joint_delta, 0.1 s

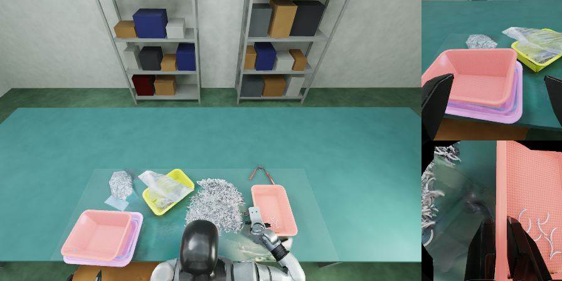R joints -10 -69 -1 -36 92 54 -48, 263 -249 99, 68 -17 -71, 6 -96 28, 9. L joints 75 22 99 4 -74 23 -81, -27 397 319, 95 16 -27, 15 -99 -6, 82. Camera -75 -26 1082, 66 3 -75, 4 -100 0

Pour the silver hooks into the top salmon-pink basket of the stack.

R485486489500521505485491 L513497483501485483503500
